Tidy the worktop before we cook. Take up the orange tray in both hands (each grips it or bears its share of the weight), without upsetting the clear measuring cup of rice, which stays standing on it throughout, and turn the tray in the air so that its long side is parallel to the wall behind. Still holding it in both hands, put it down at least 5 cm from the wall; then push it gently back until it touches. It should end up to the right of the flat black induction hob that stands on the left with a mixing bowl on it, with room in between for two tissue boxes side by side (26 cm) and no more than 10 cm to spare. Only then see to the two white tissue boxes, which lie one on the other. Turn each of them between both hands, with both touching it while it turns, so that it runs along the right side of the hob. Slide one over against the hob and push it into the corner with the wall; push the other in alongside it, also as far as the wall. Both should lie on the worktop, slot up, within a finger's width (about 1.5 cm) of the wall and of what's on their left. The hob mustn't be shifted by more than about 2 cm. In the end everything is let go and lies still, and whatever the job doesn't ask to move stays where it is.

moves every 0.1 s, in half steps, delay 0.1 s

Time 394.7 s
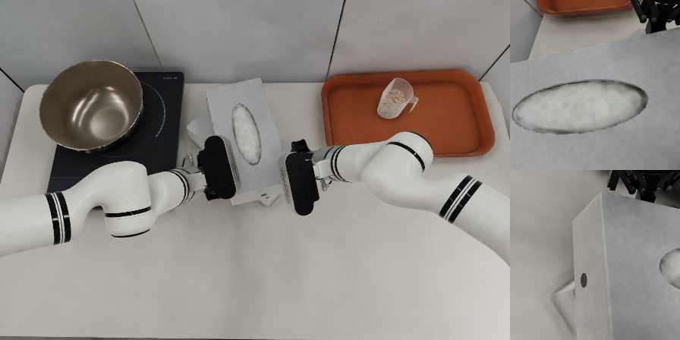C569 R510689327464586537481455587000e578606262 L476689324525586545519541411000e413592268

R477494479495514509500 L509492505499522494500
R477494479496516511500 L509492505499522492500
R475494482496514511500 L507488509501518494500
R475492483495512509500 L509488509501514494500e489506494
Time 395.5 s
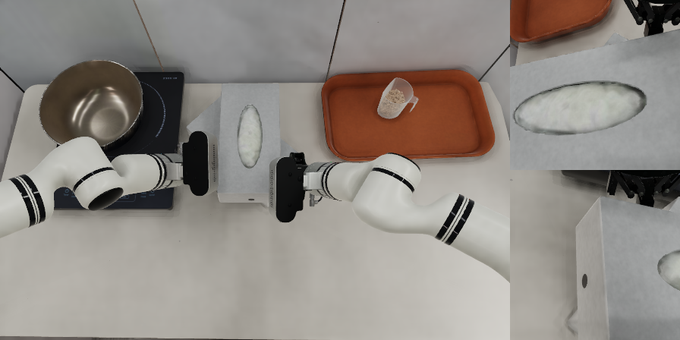C569 R507689321466586538501460591000e579609260 L473689326536585537498541409000e408590266

R513502516 L489502510
R521508531502502500500 L479508519502498500500e490522489
R518508552505504495500 L481514533503496504500e506528497
R504506554506502497500 L489518536503496506500
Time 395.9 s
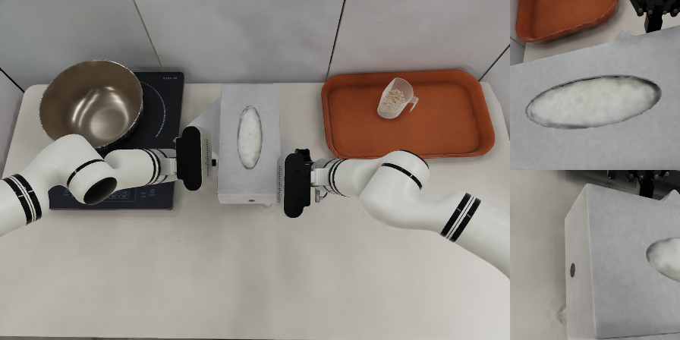C569 R511690325466585540501458591000e579609259 L471689330537584539498543410000e408592265

R493504548506502499500 L501512534503496504500
R495506537 L506508527505500503500
R493502521502500500500 L504504516
R497500519502502500500 L504504514
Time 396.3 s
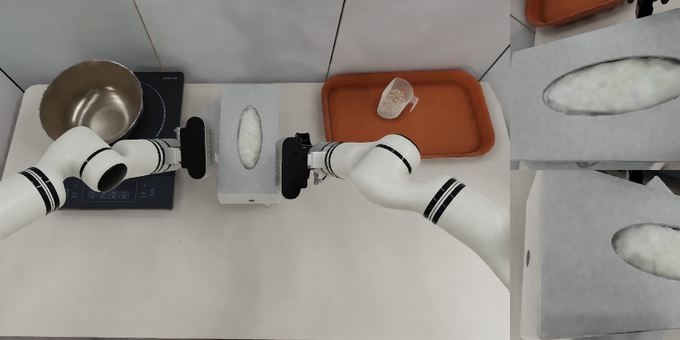C569 R511692335468584543502455589000e573609262 L470691337534584542498545411000e412596266

R497502521 L500504516500498502500
R497500519502502498500 L502504512
R496500515 L501504510502500502500
R498502512 L499504508
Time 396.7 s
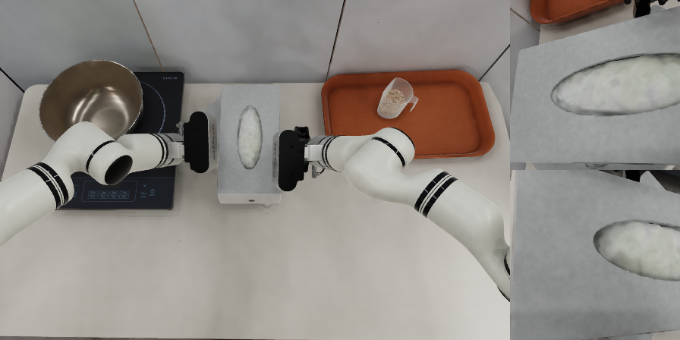C569 R511692338469584544502454589000e570608263 L470692340533584543498546411000e415597267

R500502512502500500500 L499504508
R496500513 L501502510
R496500515 L501504508500498502500
R497498509 L503502504
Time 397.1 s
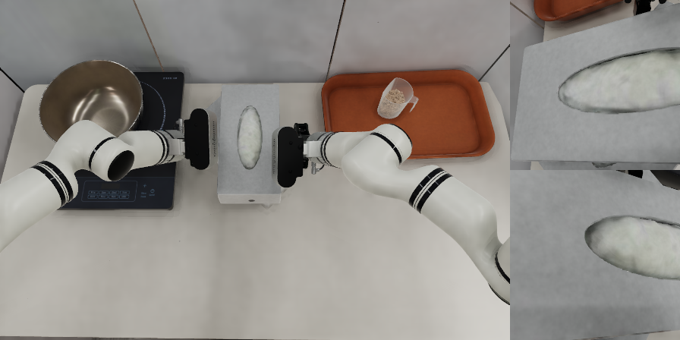C569 R511693340470584544501454589000e568608264 L470692342532584544498547412000e416598267

R496498503
hold
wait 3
R490498500 L508500497
R479498497 L516500496
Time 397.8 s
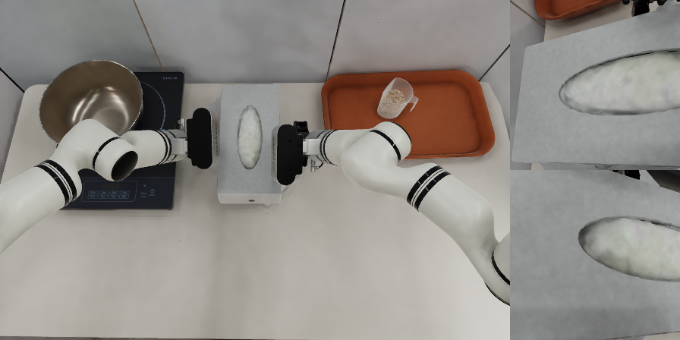C569 R511693341470584545502454589000e567608264 L470692342531584544499547412000e417598268

R475498498 L525496494
R475498498 L526494496
R479498497 L524494498
R477496495 L526494496
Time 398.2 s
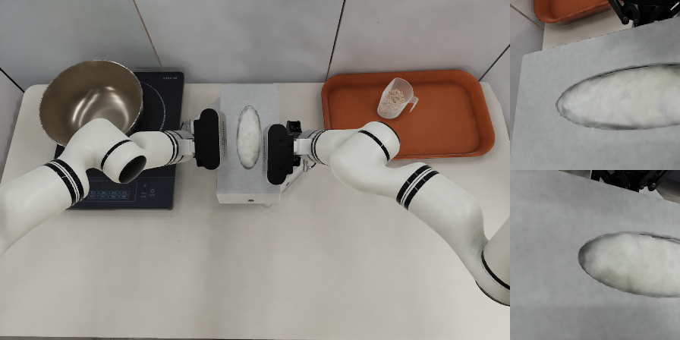C569 R507692341471584545502454589000e564608265 L473692342530585544499547412000e419597269

R477490495 L526490496
R479486493 L525486494
R479470493 L525470492501504494500
R479454495 L525454492501504494500
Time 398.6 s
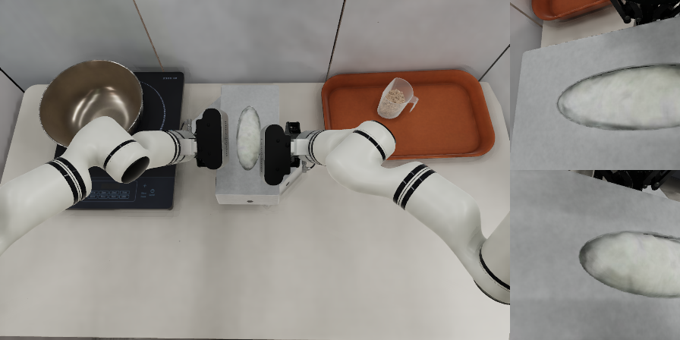C569 R507692340472585544501454589000e564607265 L473691341529585544498546411000e419595269

R477456497505498503500 L524456496
R478462501505498503500 L524464498
R478476499503496506500 L524476498
R480484501501498506500 L524484498
